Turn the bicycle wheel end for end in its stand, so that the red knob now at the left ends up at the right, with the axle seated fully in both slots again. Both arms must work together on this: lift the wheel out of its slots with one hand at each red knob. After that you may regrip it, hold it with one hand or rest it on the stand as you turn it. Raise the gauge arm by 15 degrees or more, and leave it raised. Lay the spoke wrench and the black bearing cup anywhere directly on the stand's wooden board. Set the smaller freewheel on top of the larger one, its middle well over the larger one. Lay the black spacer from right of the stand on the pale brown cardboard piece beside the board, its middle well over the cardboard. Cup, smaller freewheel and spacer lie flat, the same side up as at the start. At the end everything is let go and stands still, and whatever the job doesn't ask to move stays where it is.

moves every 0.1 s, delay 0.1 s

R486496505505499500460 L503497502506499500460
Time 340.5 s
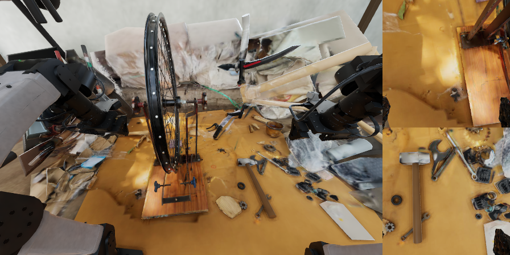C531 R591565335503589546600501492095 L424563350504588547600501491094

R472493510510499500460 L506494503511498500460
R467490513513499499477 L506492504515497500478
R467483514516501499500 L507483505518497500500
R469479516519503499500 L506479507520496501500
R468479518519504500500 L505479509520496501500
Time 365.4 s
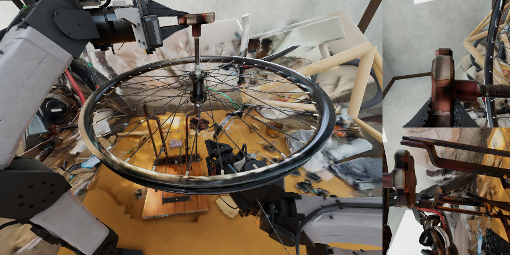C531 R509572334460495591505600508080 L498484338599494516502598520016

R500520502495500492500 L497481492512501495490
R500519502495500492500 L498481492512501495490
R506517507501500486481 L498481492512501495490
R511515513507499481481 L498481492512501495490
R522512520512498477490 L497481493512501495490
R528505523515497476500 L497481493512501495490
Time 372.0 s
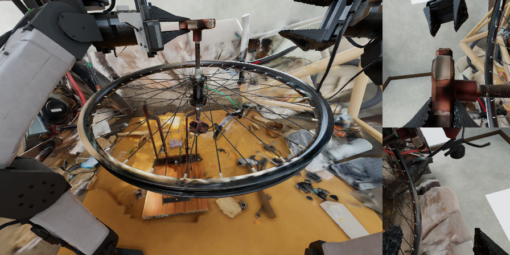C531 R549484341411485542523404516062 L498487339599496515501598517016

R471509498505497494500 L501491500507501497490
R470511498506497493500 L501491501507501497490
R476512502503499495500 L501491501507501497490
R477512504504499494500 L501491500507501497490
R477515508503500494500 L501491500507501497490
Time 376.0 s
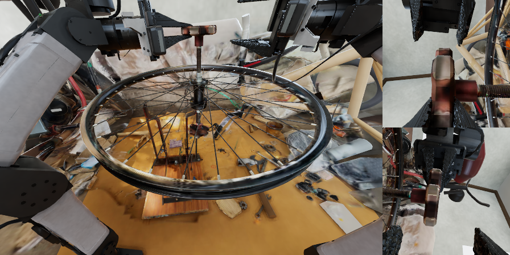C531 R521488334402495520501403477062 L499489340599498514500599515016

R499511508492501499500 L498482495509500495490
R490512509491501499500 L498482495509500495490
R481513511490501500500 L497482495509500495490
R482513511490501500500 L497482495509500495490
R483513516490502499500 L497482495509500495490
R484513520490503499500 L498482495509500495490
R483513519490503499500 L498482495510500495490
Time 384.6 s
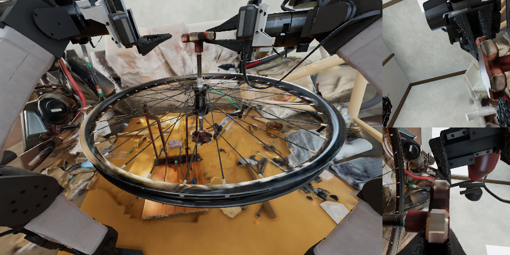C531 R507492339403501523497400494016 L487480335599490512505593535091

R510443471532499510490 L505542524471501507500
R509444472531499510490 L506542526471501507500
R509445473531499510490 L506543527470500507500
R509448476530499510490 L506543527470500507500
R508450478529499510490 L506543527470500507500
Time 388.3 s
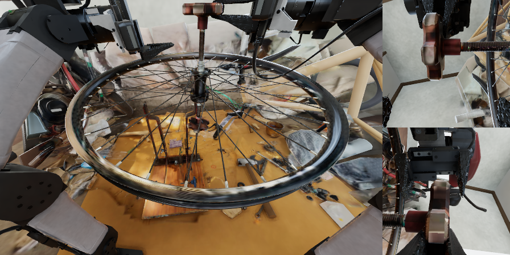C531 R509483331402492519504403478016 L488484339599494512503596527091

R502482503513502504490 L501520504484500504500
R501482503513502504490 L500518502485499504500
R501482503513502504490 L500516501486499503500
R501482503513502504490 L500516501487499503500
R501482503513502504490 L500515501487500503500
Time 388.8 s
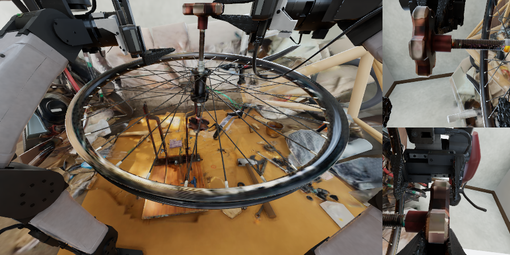C531 R509483331402492519504403478016 L488486341599496512502597522091

R501482503513502504490 L500514500488500503500
R501482503513502504490 L500513499488500503500
R501484504512502504490 L500513499488500503500
R501485505511502504490 L500513499488499503500
R500486506511502504490 L500513499488499503500
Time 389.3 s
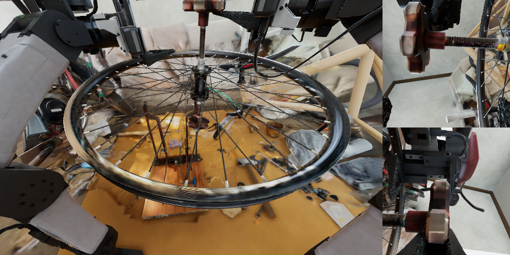C531 R509481330402491519504403477016 L488487341599496512502598522091

R500486506511502504490 L487512502481497499471
R500486506511502504490 L475511505475494495471
R500486506511502504490 L464507507471492492485
R500486506511502504490 L462496501473493489500
R500486506511502504490 L462489499475494487500
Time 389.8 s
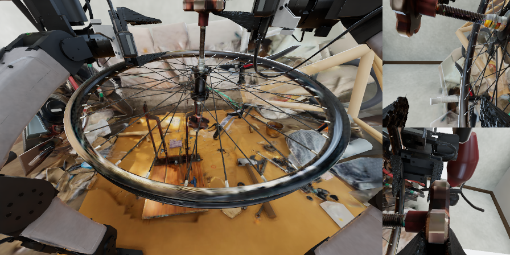C531 R509481330402491519504403477016 L480491348597494523506600503062

R500486505511502504490 L463490502474495486500
R500486505511501504490 L476493500479497489500
R500487504511501504490 L476494504478497489500
R500487503511500504490 L473494506477496489500
R500486502511500504490 L475496507479496490500
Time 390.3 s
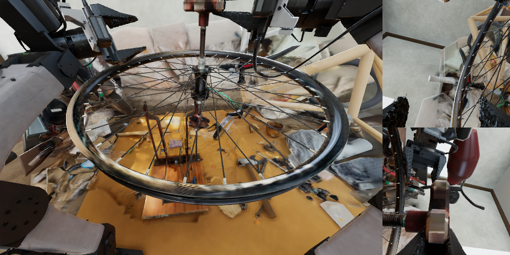C531 R509481331402491520504403477016 L466488351593486533520597486062

R499488504511500503490 L472499511477496489500
R498491506510500503490 L469501517475496488500
R498491507509500503490 L470503519475496488500
R497493508509500503490 L467505524474495487500
R496494509508500503490 L465506525473495485500
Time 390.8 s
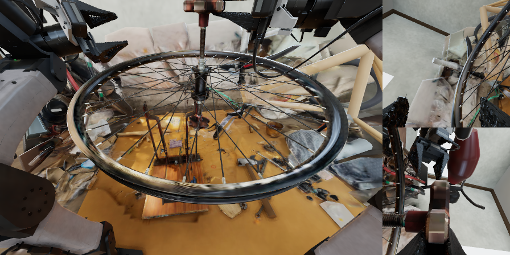C531 R509482331403491521504403477016 L453485355589483543531592474062

R496495510508499503490 L466506523474495486500
R496496510507499503490 L465507525474495484500
R495496511507499503490 L463507525473496483500
R495496510507499503490 L465506523475496484500
R495495510507499503490 L463508523475496483500
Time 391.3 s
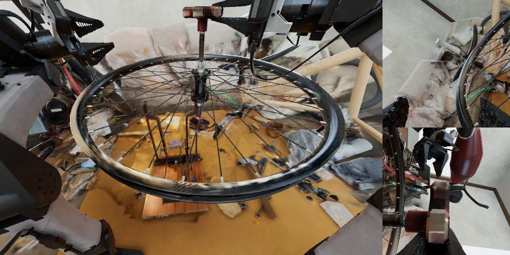C531 R509483333403493521503402479016 L439487362583482553543581461062

R495495509507499503490 L463508521476496482500
R495494508508498503490 L465507519478496483500
R495495508507498503490 L464511520478496482500
R495495507507498503490 L463516522477496482500
R495496507507497503490 L463517522477496482500
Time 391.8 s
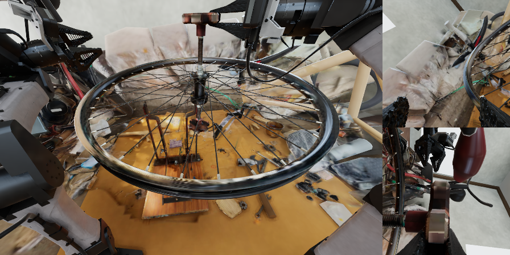C531 R508485336403494522502402481016 L425491367577482562556567451062

R495494506507497503490 L463524523477497480500
R496492504508497503490 L463530525478497478500
R496491502508497504490 L462534525478497477500
R497489500509497504490 L465537524479497476500
R498488498509497504490 L468538522480497476500
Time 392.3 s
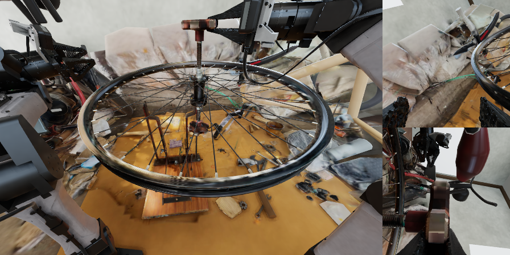C531 R507487338403495522501401483016 L413500373571483568566549443062

R498486497509497504490 L470539521481497476500
R498486496510497504490 L474540520482496476500
R498486496510497504490 L476543519482496475500
R498486496510497504490 L479543517483495475500
R498486496510497504490 L486540513484495476500
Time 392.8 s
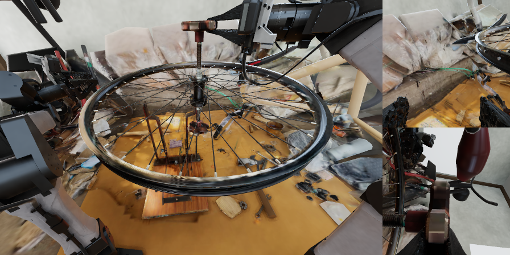C531 R507487338403495522501401483016 L406518377567483572574524437062

R498486496510497504490 L491538510485494476500
R498485496510497504490 L496536506486494477500
R499484495510497504490 L504531501488494479500
R499481493511497504490 L510526497489494480500
R499481493511497505490 L515526497489495481500
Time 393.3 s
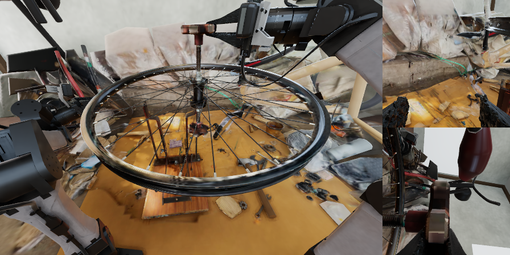C531 R507489339403496523501401485016 L404539378561483577578495437062

R499481493511497505490 L510514500492496485500
R499481493511497504490 L512515500491496485500
R500479491512497504490 L516518499490495484500
R500478490512497505490 L524525496488496482500
R500478490512497505490 L517517499490496485500
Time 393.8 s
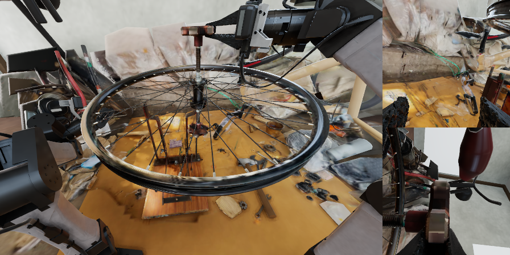C531 R507489340403496523501401485016 L412549374558481579576479439062

R500478490512497505490 L516517501489495484500
R500478491512497504490 L519520500488495484500
R500478491512497504490 L527526498486495482500
R500478491512497504490 L518520500488495485500
R500478490512497505490 L517520501487494485500
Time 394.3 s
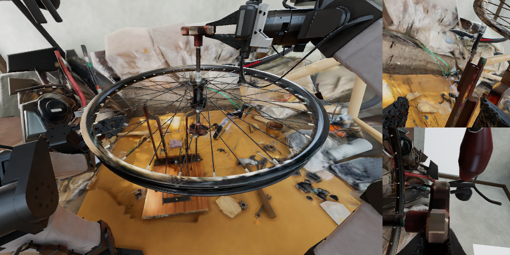C531 R507489340403496523501401485016 L425556370557480579572465440062

R500478491512497505490 L520521501486494485500
R500478491512498504490 L529525498484496484500
R501478492513498504490 L519520501486495487500
R501478492513498504490 L517521501485494488500
R501478492513499504490 L520523500484494487500
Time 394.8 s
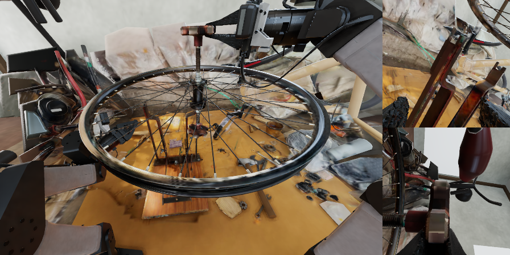C531 R507489339402496522501401486016 L437561367556478580566453442062

R501478492513498504490 L530527496483495487500
R501478493513499504490 L520523499484495489500
R501478493513499504490 L518524499484493490500
R501478492513499504490 L520525498483493490500
R501478492513499504490 L529528493482494489500
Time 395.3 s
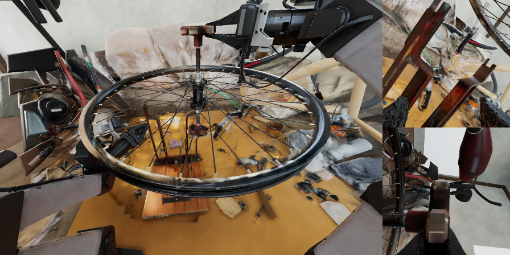C531 R507489339402496522501401486016 L450564363554478581559440445062

R501478493513499504490 L518524497484494492500
R501478493513499504490 L515525497483492493500
R501478493513499504490 L518525495483492493500
R501478493513499504490 L527527488482494492500
R501478493513499504490 L517525494484494495500
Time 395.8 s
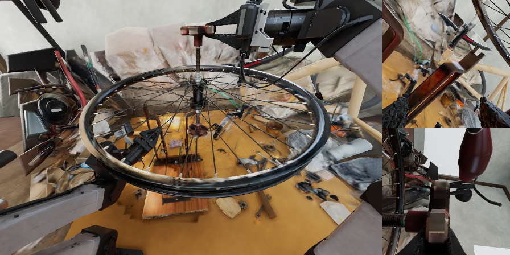C531 R507489339402496522501401486016 L464566357554480581549429450062

R501478493513499504490 L514524495483492495500
R501478493513499504490 L517523493483491495500
R501479493512499504490 L527521485483493494500
R501482495511499504490 L516520492486492497500
R501484497511500504490 L511518493486490496500
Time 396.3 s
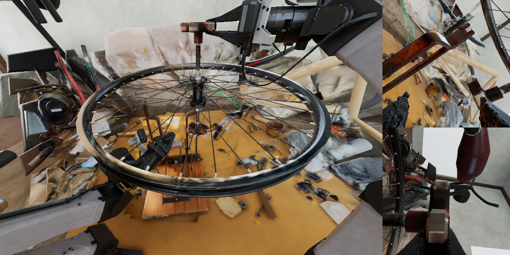C531 R507488338402495521502401484016 L478569349555483582539418457062

R501485498510500504490 L514515491485490495500
R501485499510501504490 L524514485485493494500
R501485499510501504490 L517511491487492496500
R501485499510501504490 L510504495489490495500
R501485499510501504490 L507498494490490493500
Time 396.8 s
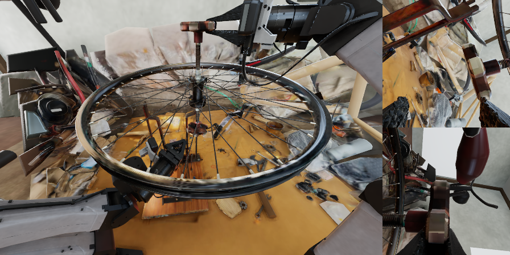C531 R507488338402495520502401484016 L488572342552489584530410469062

R501485499510501504490 L510497491491493493500
R501485500510501504490 L508498492492493494500
R501485499510501504490 L505498496493493496500
R501485499510501504490 L503498496493494496500
R501485499510501504490 L502496496493494495500
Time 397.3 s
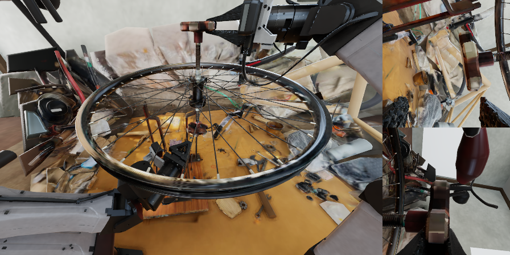C531 R507488338402495520502401484016 L493571337548490587521405478062

R502485499510501504490 L502498495493495496500
R501485499510501504490 L503499495493496497500
R501485499510501504490 L503501496493496497500
R501485499510501504490 L503502496493496499500
R501485499510501504490 L503504498495496502500
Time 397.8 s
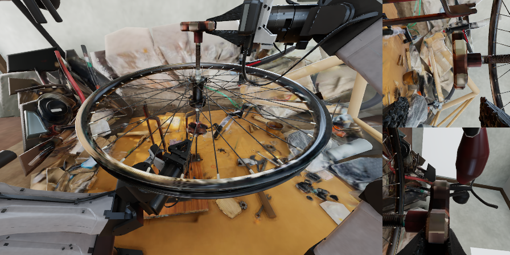C531 R507488338402495520502401484016 L494568334545489589508402484062

R501485499510501504490 L502505500496497504500
R502484499511501504490 L502507501497497506500
R502482498511501504490 L502506500497498507500
R502480496512501504490 L502506500498498507500
R503479496513501505490 L503505500498499507500
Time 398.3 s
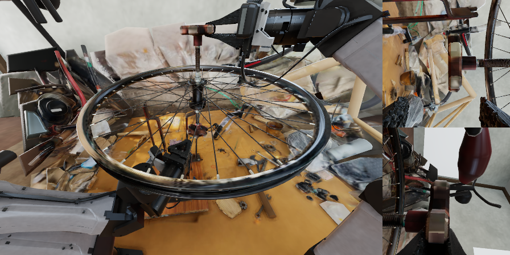C531 R506489339402496520501401486016 L493568334543490590505401486062

R503479496513501505490 L503505500498499508500
R502479496512501504490 L503505500498499508500
R503478494513501504490 L503505500498499508500
R503477493513500505490 L503505500498499508500
R503477493513500504490 L503505500498499508500
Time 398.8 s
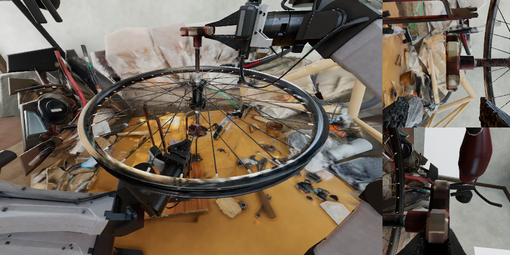C531 R506490339402496520501401486016 L493568334543490590505401487062

R503477493513500504490 L503505500498499508500
R503477493513500504490 L503505500498499508500
R503477493513500504490 L502507499498499508500
R503477493513500504490 L501510499498499508500
R503477493513500504490 L500510500499499507500
R503477493513500504490 L500508500499499506500
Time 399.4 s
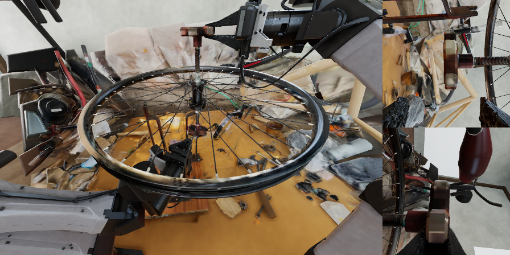C531 R506490339402496520501401486016 L494568334543491590506401487062

R502478493513500504490 L500508500499499506500
R501482495512500504490 L500508500499500506500
R501486498510500504490 L501508500499500506500
R501486499510500503490 L501508500499500506500
R501486499510500503490 L501507500499500506500
R500486498510500503490 L501507500499500506500
R500486498510500503490 L501507500499500506500
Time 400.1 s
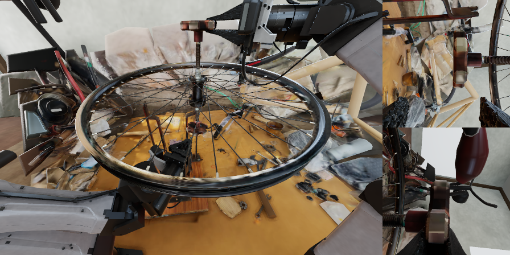C531 R507487338402494520502401484016 L494568334542492590507401488062

R500486498510500503490 L500507500499500505500
R501486499510500503490 L500507500499500505500
R501486499510500503490 L500505500500500504500
R501486499510500503490 L500505500500500504500
R500487498510500503490 L500504500500500504500
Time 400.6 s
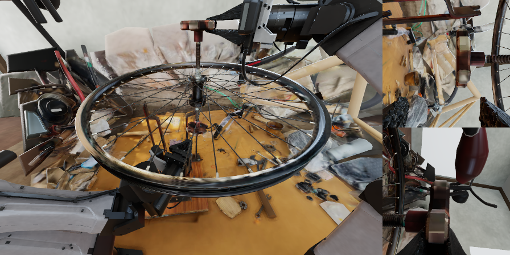C531 R507487338402494520502401484016 L494569334542492590508401488062

R500487498510500503490 L502497509501500500500
R500487498510500503490 L505489518502501496500
R501487499510500503490 L508486523502501497500
R501487499510500503490 L512487520502503497500
R501487499510500503490 L514490514502505499500
R500487498510500503490 L513494511501506500500
R500487498510500503490 L510496508501505500500
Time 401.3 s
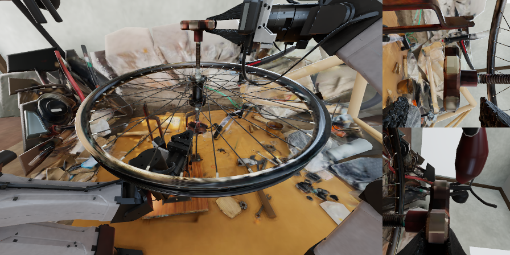C531 R507487338402494520502401484016 L495564342539490592506401487062

R500487499510500503490 L510499507500505500500
R501487499510500503490 L511503507500504501500
R501487499510500503490 L511504508500504501500
R501487499510500503490 L510503508500504501500
R500487498510500503490 L509500508500504500500
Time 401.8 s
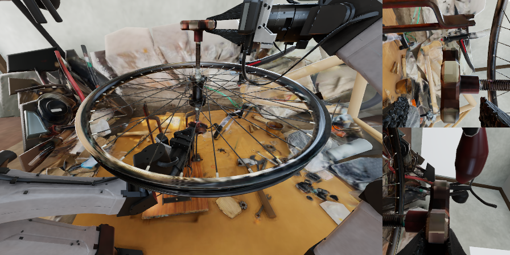C531 R507487338402494520502401484016 L497563345540490591506401487062

R500487498510500503490 L508498505500503500500
R500487498510500503490 L507500503500503500500
R501487499510500503490 L506502501500503501500
R501487499510500503490 L506504501500503501500
R501487499510500503490 L506504501500503501500
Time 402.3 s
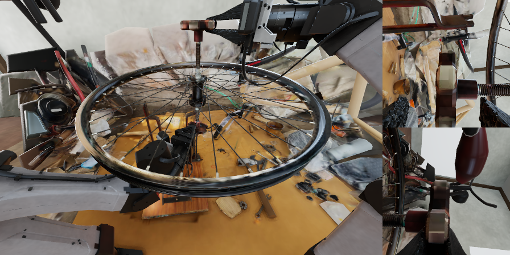C531 R507487338402494520502401484016 L498562347540489591504401486062

R500487498510500503490 L506504501500503501500
R500487498510500503490 L505503501500503501500
R500487498510500503490 L505503501500503501500
R501487499510500503490 L504502500
R501487499510500503490 L503502501
R501487499510500503490 L503502501
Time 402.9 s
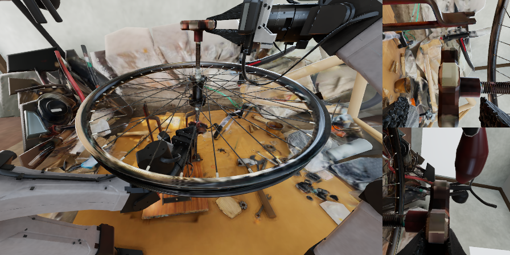C531 R507487338402494520502401483016 L498563347541490590505401486062

R500487498510500503490 L503502501
R500487498509500503490 L503502501
R500487498509500504490 L503502501
R501487499509500504490 L502501500
R501487499509500504490 L501500500
R501485498510500504490
R501484497510500504490
